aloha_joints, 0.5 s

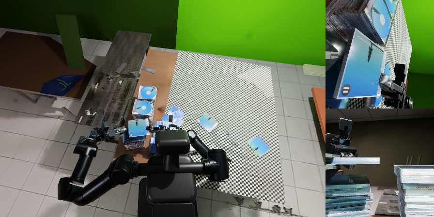R joints -7 -20 36 -105 -115 40 -9, 323 133 207, 18 98 -1, 1 -1 -100, 10. L joints 46 54 31 -119 38 7 -60, 322 303 200, 36 -84 -41, -92 -40 0, 0. Camera -170 34 1365, 49 0 -87, -2 -100 -1
[0.794, 0.938, 0.550, -2.077, 0.660, 0.126, -1.049, 0.00, -0.126, -0.347, 0.636, -1.831, -2.009, 0.702, -0.166, 0.10]

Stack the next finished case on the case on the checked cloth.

[0.815, 0.922, 0.579, -2.052, 0.656, 0.099, -1.088, 0.00, 0.023, -0.473, 0.536, -1.978, -2.030, 0.651, -0.148, 0.00]
